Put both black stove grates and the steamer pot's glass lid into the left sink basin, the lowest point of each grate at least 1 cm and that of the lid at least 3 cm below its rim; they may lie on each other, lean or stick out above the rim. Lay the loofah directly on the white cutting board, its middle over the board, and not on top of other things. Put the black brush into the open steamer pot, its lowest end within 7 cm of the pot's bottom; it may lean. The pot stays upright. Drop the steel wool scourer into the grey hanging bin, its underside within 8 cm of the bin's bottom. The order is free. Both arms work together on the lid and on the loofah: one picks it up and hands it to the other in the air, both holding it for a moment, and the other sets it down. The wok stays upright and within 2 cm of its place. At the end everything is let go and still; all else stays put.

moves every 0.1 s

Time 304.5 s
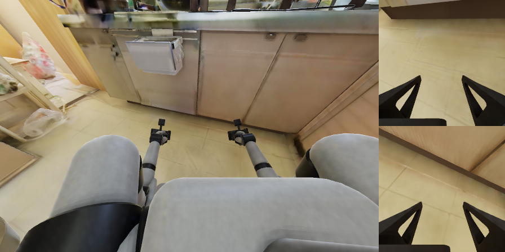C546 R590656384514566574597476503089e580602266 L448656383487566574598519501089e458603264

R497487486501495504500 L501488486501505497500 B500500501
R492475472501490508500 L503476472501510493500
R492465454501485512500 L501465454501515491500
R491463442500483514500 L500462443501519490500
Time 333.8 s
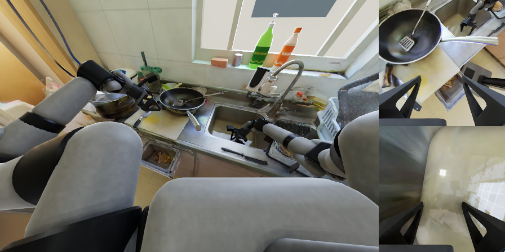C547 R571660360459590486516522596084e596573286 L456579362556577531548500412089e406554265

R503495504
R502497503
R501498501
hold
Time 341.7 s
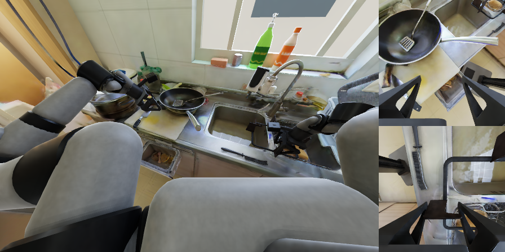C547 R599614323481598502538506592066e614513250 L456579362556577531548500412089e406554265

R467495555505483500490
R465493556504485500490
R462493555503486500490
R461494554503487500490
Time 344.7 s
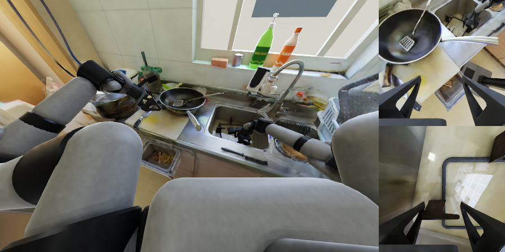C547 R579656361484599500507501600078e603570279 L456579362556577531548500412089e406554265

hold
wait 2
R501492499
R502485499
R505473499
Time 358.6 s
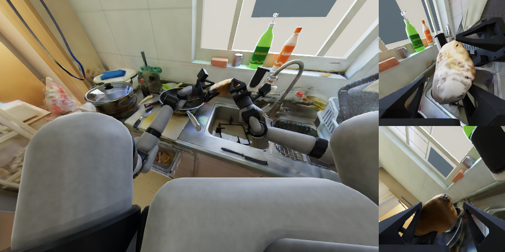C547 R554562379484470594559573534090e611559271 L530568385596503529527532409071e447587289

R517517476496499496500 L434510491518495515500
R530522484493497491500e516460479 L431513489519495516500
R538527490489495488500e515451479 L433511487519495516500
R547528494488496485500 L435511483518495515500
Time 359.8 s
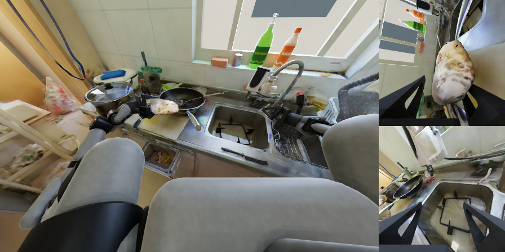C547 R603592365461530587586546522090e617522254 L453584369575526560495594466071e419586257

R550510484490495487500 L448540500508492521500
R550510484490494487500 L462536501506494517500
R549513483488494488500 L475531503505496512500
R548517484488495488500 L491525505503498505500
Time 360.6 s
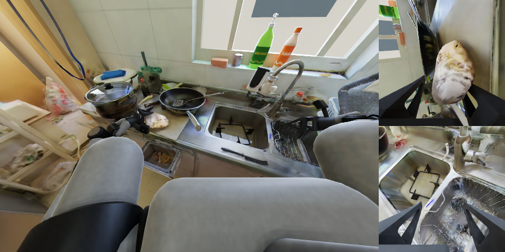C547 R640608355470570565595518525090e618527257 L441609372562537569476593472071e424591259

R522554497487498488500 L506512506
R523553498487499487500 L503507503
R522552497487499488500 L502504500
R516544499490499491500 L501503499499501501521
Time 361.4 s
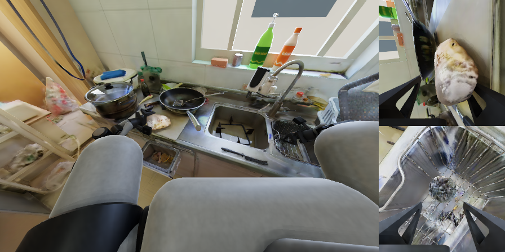C547 R653637354489589545597500525090e617553265 L442612373563537569476593472089e425592260

R500495502 L499498500
R500497501
R500497501
R500498501
R500498501
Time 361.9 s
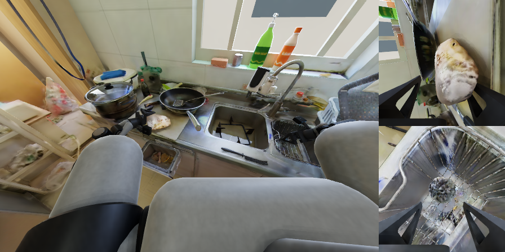C547 R653636354489589545597499526090e617553265 L442612373563537569475593473089e425592260

R499498501
hold
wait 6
R498505503501499501500 L496496496
R496511506 L492494492
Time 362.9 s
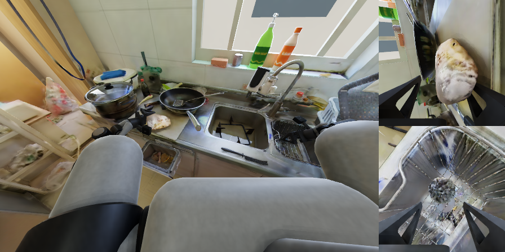C547 R653637354489589545597499526090e616554266 L441610373563536569476593474089e425592260

R493519510 L486491486
R491523514 L485492481
R491522516 L482490476
R491520517 L479485474
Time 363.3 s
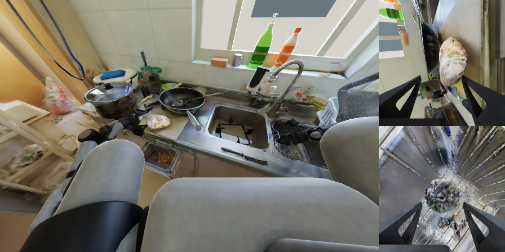C547 R652647358489589544597499526090e612562271 L434604366563535570477594474089e421590254

R492516515 L480484476
R493513513 L484487479
R494506508501499501495 L493495487
R496500504501499501495 L499501494
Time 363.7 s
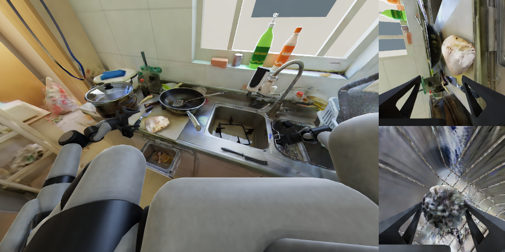C547 R650652361488589545597500526087e608566277 L428599360562535570476594474089e417587249

R498498503501499500490 L502502498
R499498502501499500490 L501501498
R499498502501500500490 L501501499
R500498501501500500490 L501501499
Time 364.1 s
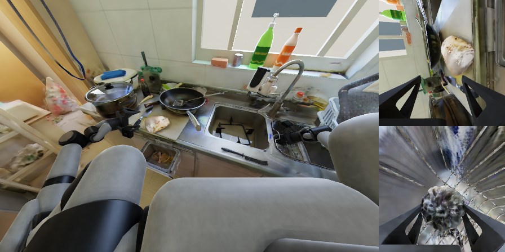C547 R650651362487588545596500527074e607566277 L428600360563535569476593474089e417587249

R499499501500500500490
R501499500500500500495
R501500500500500500495
R501498500500500500495
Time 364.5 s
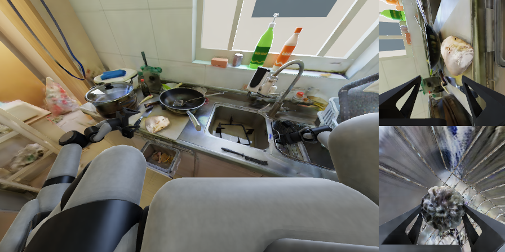C547 R650651362488588545596500526074e607566277 L428600360563536569476593474089e417586249

R499498501500500500505
hold
hold
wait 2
R501492497 L490495497497497497500
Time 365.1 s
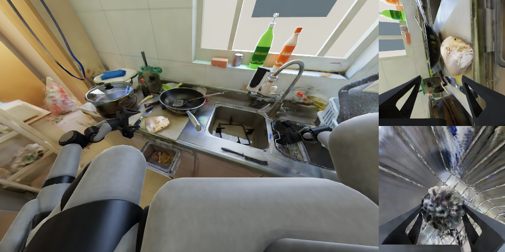C547 R649651362486588546596501527074e608565276 L428600359563536569477593473089e417586248

R502484494 L480491494495494494500
R508473488 L465488492492490492500
R512467484 L458487490490488490500
R511457483 L455488489489487489500
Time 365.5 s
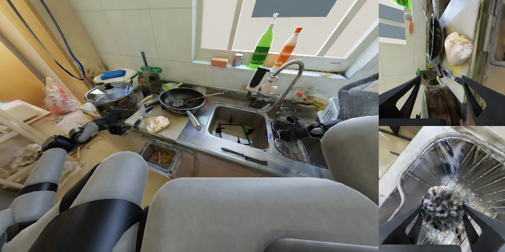C547 R649638360485587547596502527074e614557269 L416594355560535572493592461089e413581243

R510448484 L456489488488487489500
R507441485499499498500 L455489488488487489500
R504438487499498498500 L456487488489487489500
R485449490498493499500 L456487488489487489500
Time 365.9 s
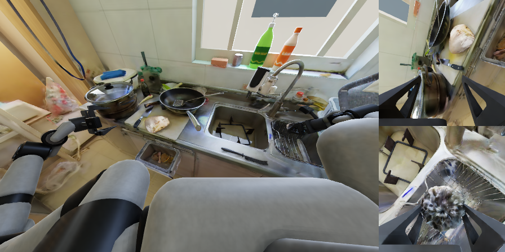C547 R648617356484587546595502530074e619538262 L399588350553537576516584448089e411578238

R467457493498488502500 L457487487489488489500
R448468495498483505500 L456487487489488489500
R441474496498480506500 L456486488490487489500
R437475497498480506500 L460485490489487489495
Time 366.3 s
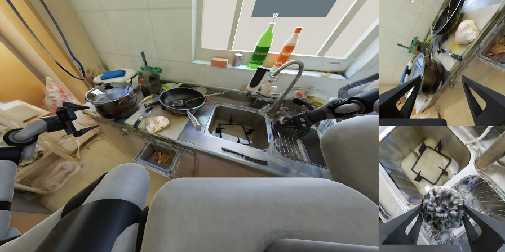C547 R626604354467587537585510552074e618526259 L382583345546541579539571441088e411576236

R439474497498480505500 L464485491489487489495
R439474497498480505500 L471485494489487491493
R440475497497480505500 L476486496488487491500
R438474499498479506500 L481487497487487491500
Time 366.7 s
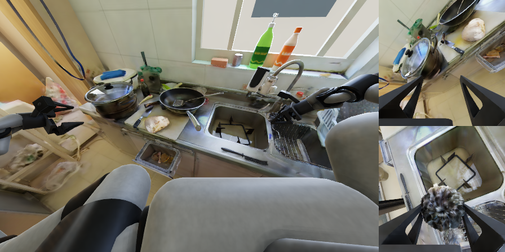C547 R601595352451584522565519574074e618523258 L370578343537549579559553439081e410573236

R436474500499479507500 L484485499488488492500
R435476498498480506500 L484485499488488493500
R435475499498480506500 L483486499487488492500
R434474499499479507500 L482485498487488492500
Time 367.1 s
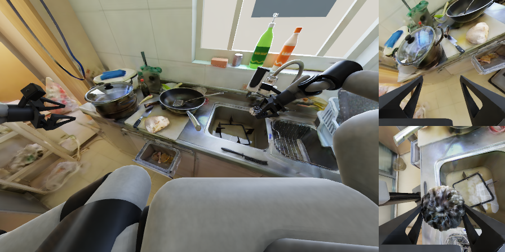C547 R575585351440580503539526588074e617530264 L365575342532559574574533442081e408567238

R434475498500479507500e494533527 L481485498488487493500
R435479492502478504500e492526525 L481482499488486493500
R435484486504477501500 L482481500488487493500
R437491476506476498500 L481480499489488493500
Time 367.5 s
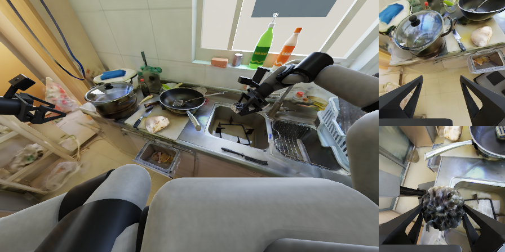C547 R549578347439578486509524597074e614539273 L358570341526569567587513452081e405559244

R438494472509475496500 L482481499489488493500
R439496469510475495500 L485485499490489494500
R439495469510475495500e484493522 L487486500491490495500
R439494469510474495500e480487525 L492490500495494497500
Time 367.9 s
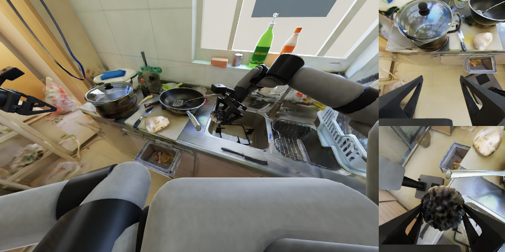C547 R524579333452584475476515596074e609540281 L353566341524576561593500463081e404550250

R440492472512475495500 L496492500
R439491473513475496500 L498496499
R438493469511474496500 L498497499
R448494473509478496500e465478527 L497498499
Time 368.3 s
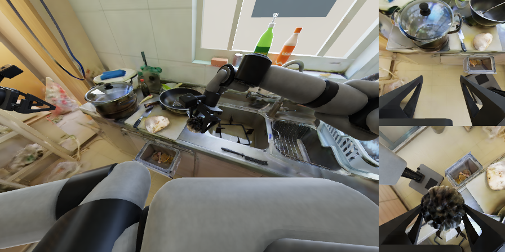C547 R500578320467591473444504583074e597538293 L353565341524576561593499464081e404549251

R456494479508482497500e467473522 L497497499
R477494494506492499500 L498497499
R490496500503497500500 L498498499
R499500503
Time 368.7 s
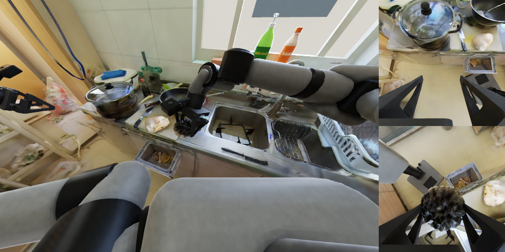C547 R492576316472593475434501575074e590532298 L352565341524576561594499465081e404549251

R500501503 L499498500
hold
hold
hold
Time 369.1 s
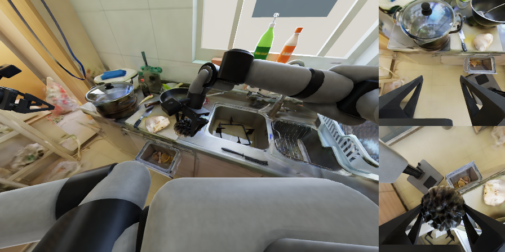C547 R492576317472593475435501576074e590532298 L352565341523576561594499465081e404549251

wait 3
B502504495
B504508490
B506513487
B507516484
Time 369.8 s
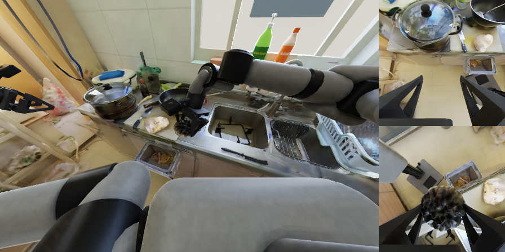C547 R492576317472593475435501576074e589532298 L352565341524576561594499465081e403549252

B508518484
B508518484
B508518484
B507518484
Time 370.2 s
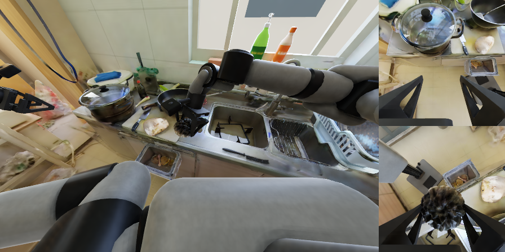C546 R496572314472593475435500576074e593528295 L356561338523576561594499465081e407545248

B507518484
B507518484
B507518484
B508518484
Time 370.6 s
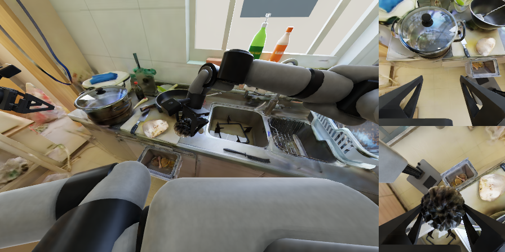C546 R499577318472593475435500576074e597533299 L360566342524576561594499465081e411550253

B508518484
B508518484
B507518484
B507518484
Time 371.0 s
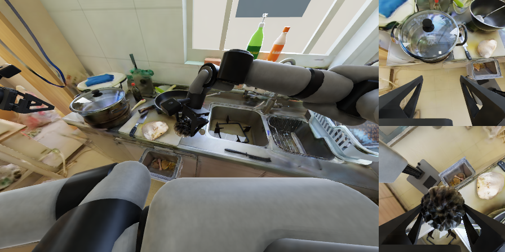C545 R495573317472593476436500577074e592529296 L355562343524576561593499463081e405546253

B507518484
B507518484
B507518484
B507519484
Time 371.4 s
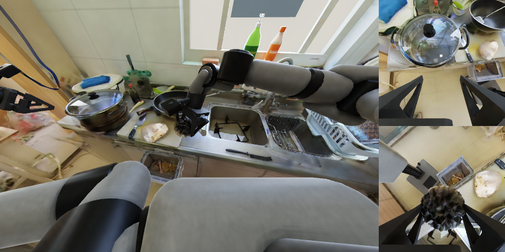C546 R499575315472593475435500576074e597531296 L359564339524576561594499465081e411548250

B508519485
B508519485
B508518484
B507518484
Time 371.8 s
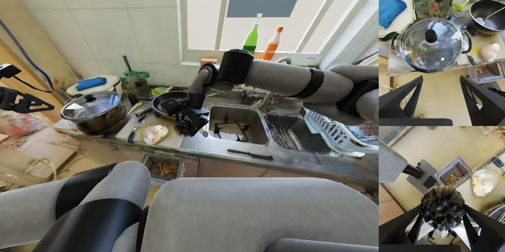C546 R491572317472593475435500576074e589528297 L352561341524576561593499464081e403545252

B507518484
B507518484
B507518484
B507518484
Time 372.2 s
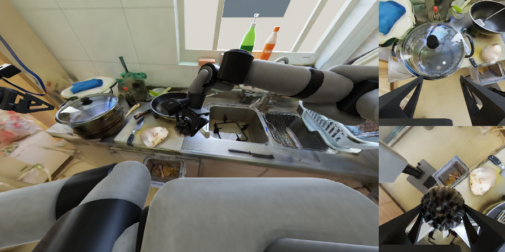C545 R495574314472593475435500576074e592530294 L355563339524576561593499464081e406547249

B507518484
B507519484
B507519484
B507519484
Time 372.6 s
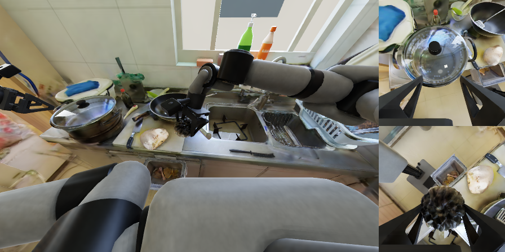C545 R499571321472593475435500576074e597527302 L359560346524576561593499464081e411544256

B508518484
B508518484
B508518484
B507518484
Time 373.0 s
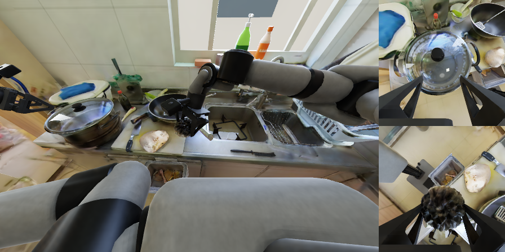C547 R496574315472593475435500576074e593530296 L356563339524576561594499465081e407547249

B507519484
B507519484
B507519484
B507518484
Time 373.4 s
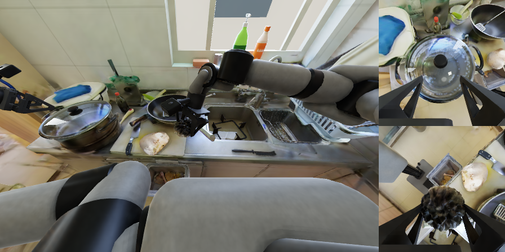C546 R494576316472593475435500576074e592532297 L354565341524576561594499465081e406549251

B507518484
B505513489
B504509494
B502505498
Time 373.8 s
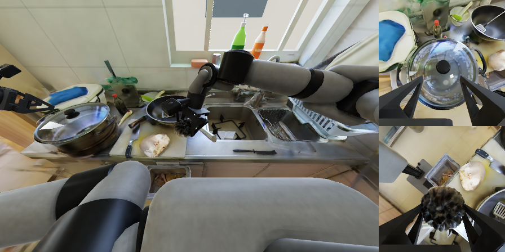C546 R496572317472593475435500576074e593528298 L356561342524576561594499465081e407545252

hold
hold
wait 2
R492511494502497499500 L504508503
R484523488504494497500 L506516505501500501500
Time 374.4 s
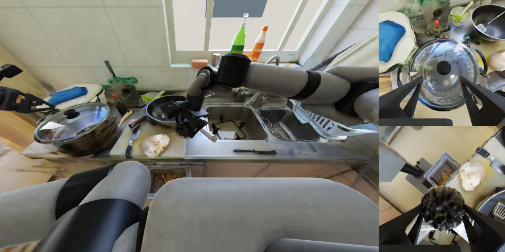C546 R494576316474594477433500574074e591529299 L357561343523576561593501464081e407545252

R474536479505489495500 L510525512501500500495
R468541478506487494500e462501518 L509532515500499500495
R465544474508485494500e454501518 L509530515499500500490
R464543475511484494500 L507519516500500500490
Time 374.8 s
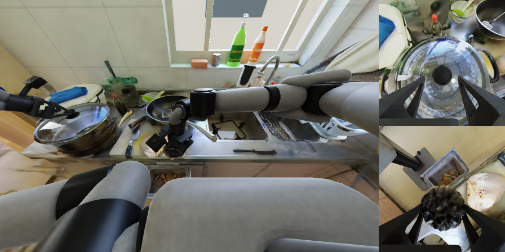C546 R483595307487597482421501561074e577531305 L360575348523576561594500465069e407548251

R465544474511484494500 L504508510501500500490
R466545475512485494500 L502496505501501501490
R473543481510488495500 L500491504502501501490
R478542484507490497500 L500495502501501501490
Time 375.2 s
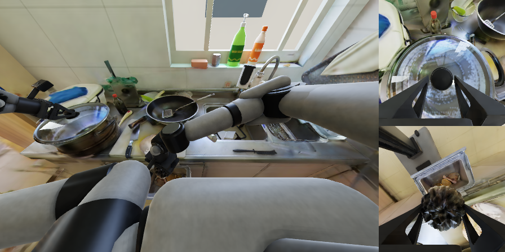C546 R472615298498600496410500544074e557536309 L361577349523576561594499465053e407547252

R486542492504495499500 L501496502501500501490
R494543495 L500497501500500501490
R496541498 L500497501500500500490
R498542498 L500498500500500500490
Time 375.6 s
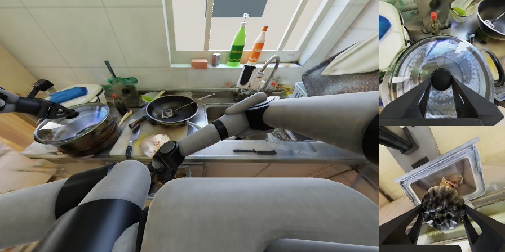C546 R471634298499600498410500543074e551545308 L361576350523576561594500465042e407547252

R497535496 L500498500500500500490
R496528496 L500499500500500500495
R496514497 L500498500500500500495
R497503497 L500499500500500500495
